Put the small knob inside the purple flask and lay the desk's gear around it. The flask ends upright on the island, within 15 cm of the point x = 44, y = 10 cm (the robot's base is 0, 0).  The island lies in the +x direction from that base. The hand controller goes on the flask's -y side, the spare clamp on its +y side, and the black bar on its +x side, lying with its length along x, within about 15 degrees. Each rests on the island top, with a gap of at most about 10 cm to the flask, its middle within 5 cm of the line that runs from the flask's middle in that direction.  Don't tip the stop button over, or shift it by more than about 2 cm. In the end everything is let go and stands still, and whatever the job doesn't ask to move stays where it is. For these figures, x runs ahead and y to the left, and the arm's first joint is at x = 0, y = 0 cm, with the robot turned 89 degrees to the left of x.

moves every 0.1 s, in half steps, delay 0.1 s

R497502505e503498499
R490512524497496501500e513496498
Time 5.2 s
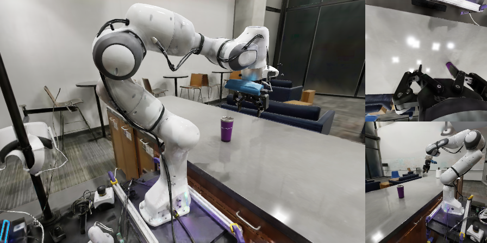C520 R573562441510597524430490570087e457495375

R478524551495490504500e526490493
R460540585490484506500e545484492
R442556614487480507500e562478494
R422570635483476507500e576474497
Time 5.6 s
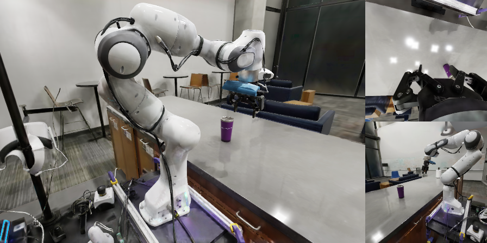C520 R569565448506597522426489566087e460494374

R399582646481472506500e586470504
R373592648478468504500e592470514
R347600641477464501500e593470524
R322608628474460498500e594470536
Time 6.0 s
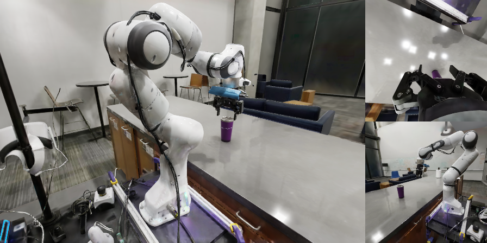C520 R551577470498599513417491554087e472490375

R301612608473458495500e590470547
R285614583475456491500e582472559
R275614554476454490500e570474568
R274614521478454486500e557478577
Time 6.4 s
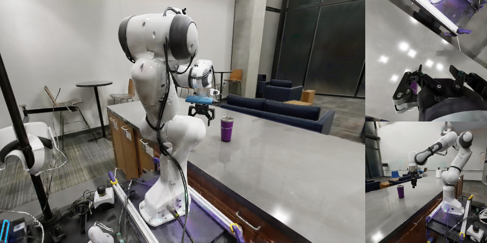C520 R519594487497600499406498534087e485486381

R279610490479452484500e541480580
R290606465482454482500e528484580
R309598443487454482500e515486578
R332592425489456483500e503490572
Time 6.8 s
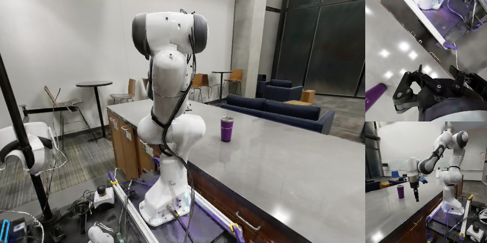C520 R483611485505599487401507509087e492483391

R356582413491460482500e493492564
R382572411495464484500e486494556
R404562416497468485500e483496545
R428550426499472488500e481498535
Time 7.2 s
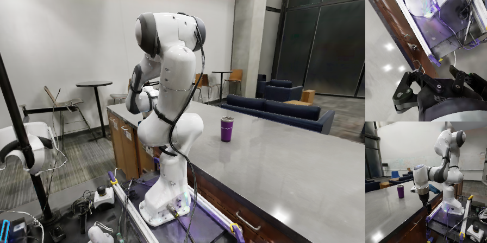C520 R460623471517597484402515487087e492482401

R449538442500478491500e484498526
R470526462501486494500e489500517
R486514484502492496500e494500508
R495506497
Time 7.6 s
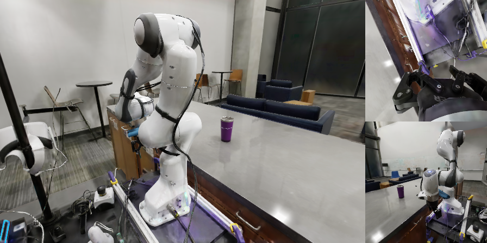C520 R452628462523596484405519475087e490482405

R501502503
R500502504
R500502504
hold
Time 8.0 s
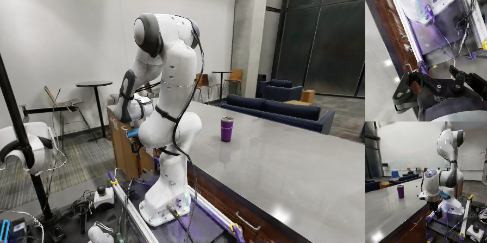C520 R451629461523596484405519474087e489482406

hold
hold
hold
hold
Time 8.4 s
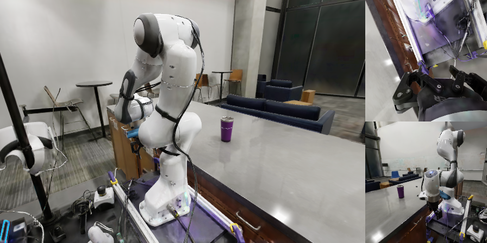C520 R451629462524596485405519474087e489482406

hold
hold
R491514486497494505460
R482528475494486511460
R475540462492480516460
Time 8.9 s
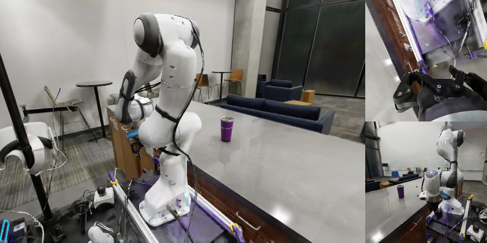C520 R451630461523596486405519474080e489482406

R469546452488476519460
R467548451485476519462
R467548451485474519471
R471550456485476519481
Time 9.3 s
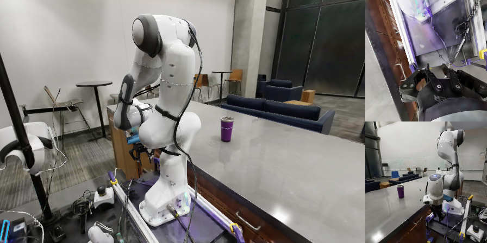C520 R447636455518597485408511463041e487482409

R474554459486478518490
R485556469489486512500
R493556478494490508500
R499544488495494504500
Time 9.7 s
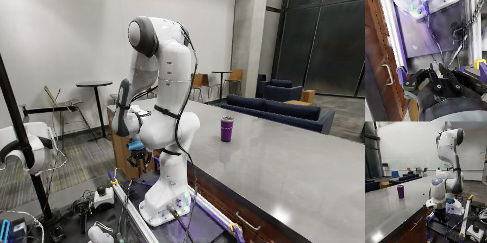C520 R443644449512598482411503454027e481483415

R501536494495496504500
R500528496
R501526498
R501524498
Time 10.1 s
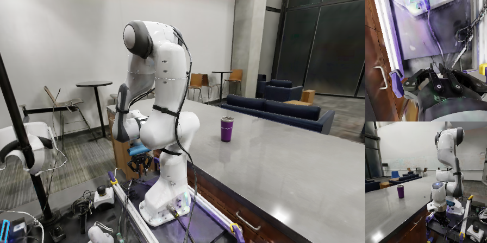C520 R444649448511598482412501452027e476484420

R501524498
R501524498
R501520498
R500520500
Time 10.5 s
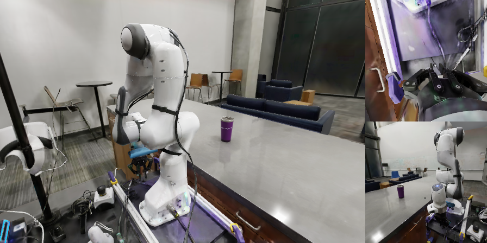C520 R444652447511598482412501452027e473486423

R498520499
R498516499
R497512501
R495508502
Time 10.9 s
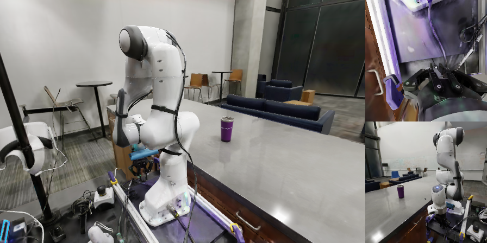C520 R445655446511598481412501452027e470487426

R494504503
R494502503
R494502503
R494502503
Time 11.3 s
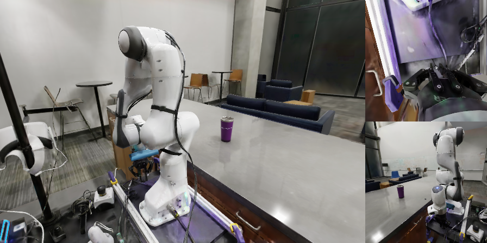C520 R445655446511598481412500452027e469487426

R496502503
hold
hold
hold
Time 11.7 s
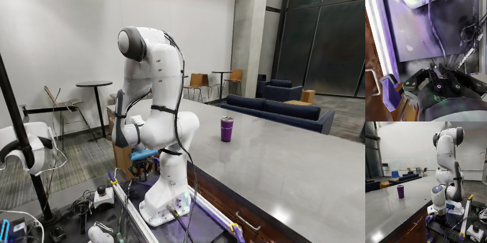C520 R444655447510598481413499451027e469487427

hold
hold
hold
hold
hold
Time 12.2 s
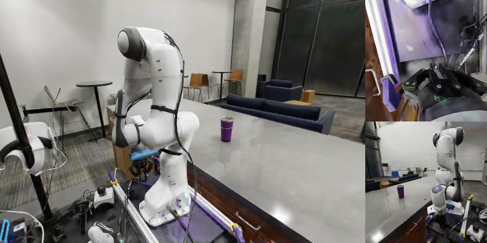C520 R444655447510598481412500452027e468487427

hold
R501498498499500497473
R501498498499500497473
R501498498498500499476
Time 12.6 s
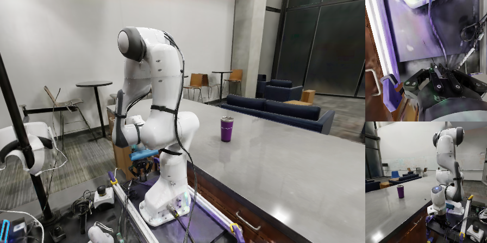C520 R444655447510598481412500452019e468487427

R501498498498500499485
R501498498498502499489
R500498500498502499489
R500498500500502500489
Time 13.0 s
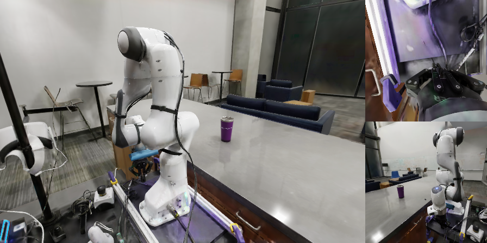C520 R444655447510597480413500452011e468487427

hold
hold
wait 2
R498484504
R497470505
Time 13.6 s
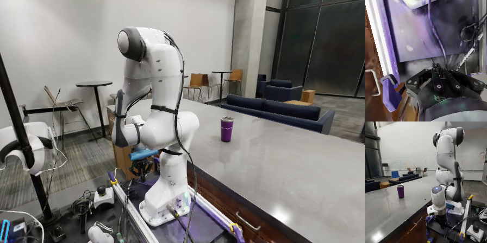C520 R444655447511597480412500452011e469487427

R494448511
R494430515
R493418517
R494410515
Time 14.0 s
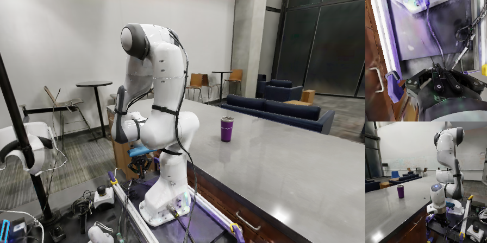C520 R443650447511597479412500452011e474485422

R494408511
R495406506
R495408504
R495408504
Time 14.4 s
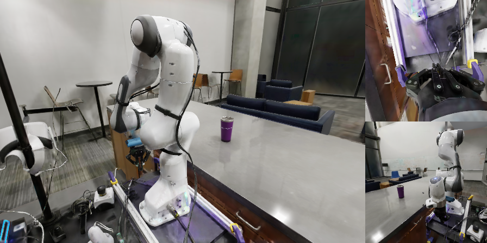C520 R442638449511597479412500453011e486482411

R498434504
R500460504
R503482504
R504496500
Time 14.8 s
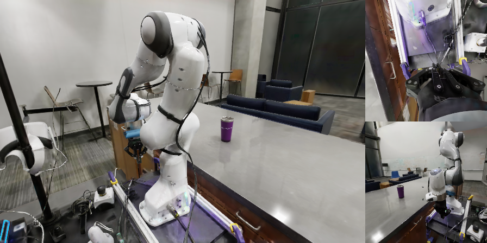C520 R440628449510597480412499453011e495482402

R506502501
R504502500
R504502500
hold
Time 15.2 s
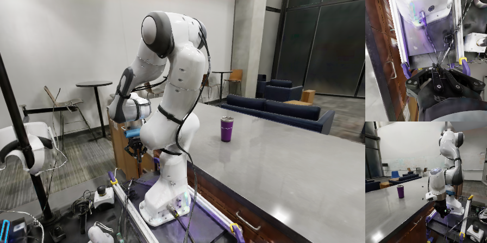C520 R441628449510597480412499453011e496482401

hold
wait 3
R498498508e497500501
R499492527502506501490e492500503
R501482559502514501490e485498508
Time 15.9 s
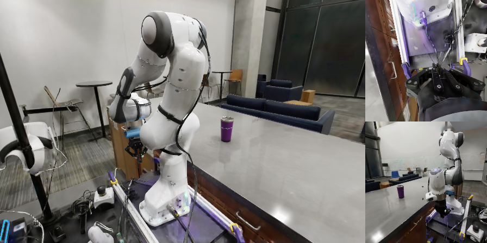C520 R441628450510597480412500453011e496482401

R503468597503524504490e478498516
R515456634504532505490e469498524
R535446665503540504490e464496538
R562440691503546504490e459496553
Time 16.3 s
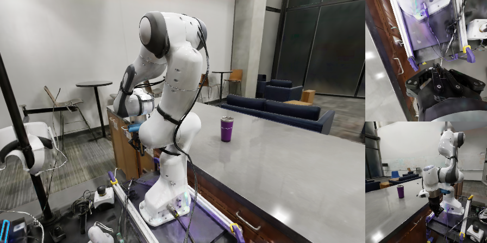C520 R443624460506598483407499462011e495482400

R594436708501552503490e459498569
R633432719501554503490e463498582
R675430718502556501490e473500594
R632456653499538502490e482502581
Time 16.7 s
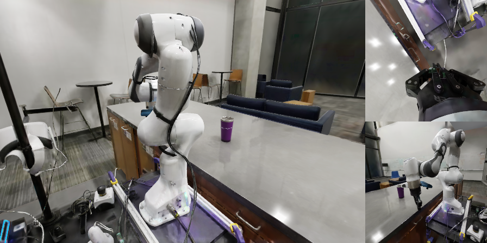C520 R459610493499599488400498494011e491482404

R656456641499540502490e492504584
R688450633500544500490e503506585
R744434633503552499490e513508588
R690454598500538500490e515508575
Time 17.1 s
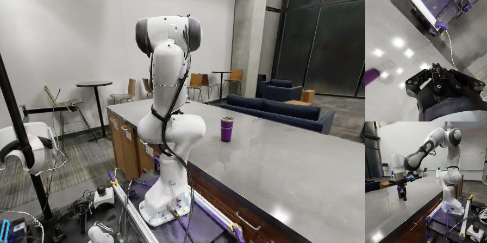C520 R487600514497600493402498520011e490482411

R708454577500538500490e524510576
R720454559501540498490e532512573
R753446543502544496490e542514571
R767442521502544496490e548516568
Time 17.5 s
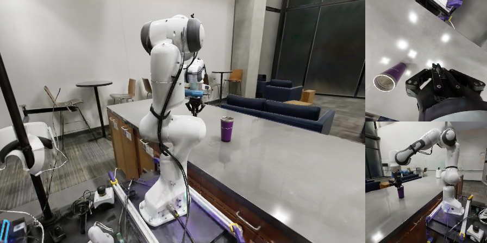C520 R522590524497600498410499543011e492483417

R748450501501540498490e549516562
R706462491498532499490e547516556
R656476491496522498490e541516551
R599492500496512500490e530514545
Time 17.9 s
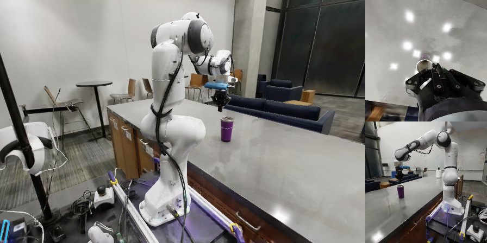C520 R560579521500600502423499564011e498484420

R551506511e522512539
R520514517
R506518519496496503490
R502518517496494503490
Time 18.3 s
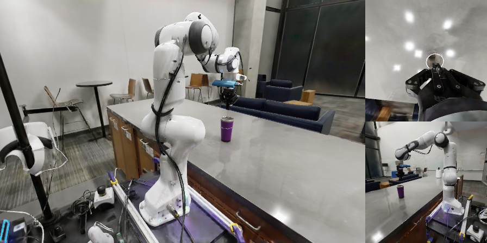C520 R569577520501600502426500568011e500484423

R501516516496494503490
R501516516496494503490
R502516514496496503490
R501512512
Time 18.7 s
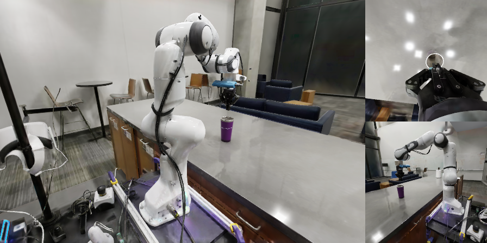C520 R569578520501600501426500567011e501485424

R500506509
R497500505
R495496502
R493496501
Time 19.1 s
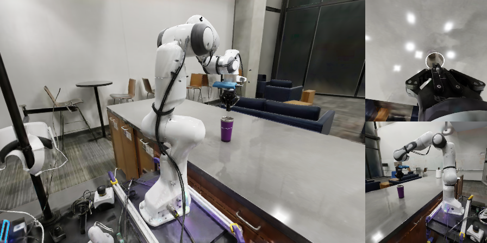C520 R570580522500600499425501566011e502485427

R494496499
R495498497
R497498496
R497498496
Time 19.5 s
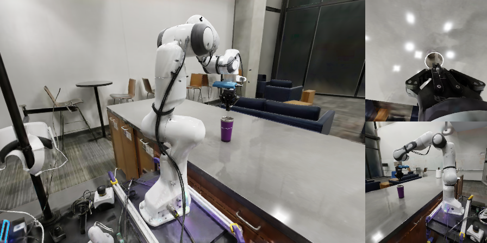C520 R569579522500600500425500566011e502485427

R497498496
R498498495
R498498495
R498500495
R497502496
R497502496
R499502497
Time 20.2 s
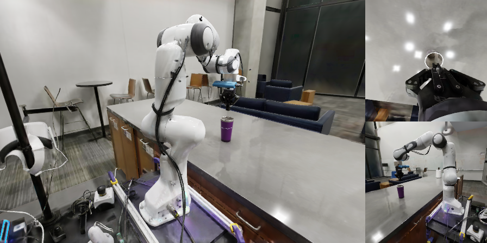C520 R569579522500600500425500566011e501485426

hold
hold
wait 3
R503526508
R502552513
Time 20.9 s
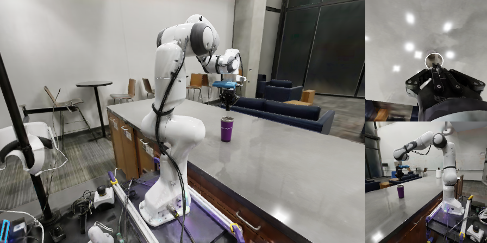C520 R569579521499600500425500566011e501485426

R505572516
R509582521
R510566519
R511560517
